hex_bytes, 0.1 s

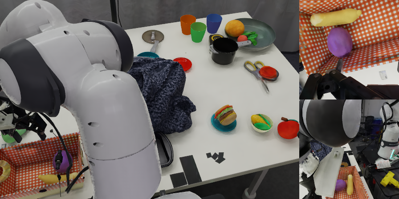R -382 842 570, 26 95 -15, -96 27 9, 88. Camera 965, 0 75 66, 100 0 0

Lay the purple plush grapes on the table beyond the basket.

82A7C780181C7D7791001
